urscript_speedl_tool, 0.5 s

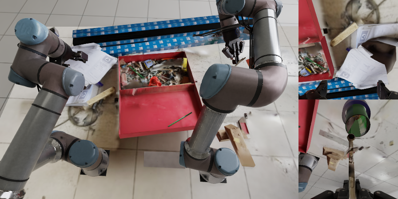R 453 677 617, 34 72 -61, 86 1 50, 14. L -335 614 558, 1 89 46, -100 -2 4, 88. Camera 1023, 1 87 50, 100 -1 0

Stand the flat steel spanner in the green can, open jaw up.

speedl(in_tool([0.006, 0.002, 0.007, 0.00, 0.01, 0.00]), a=5) # right
rq_move(254) # right
speedl(in_tool([0.000, 0.000, 0.000, 0.00, 0.00, 0.00]), a=5) # left
rq_move(0) # left
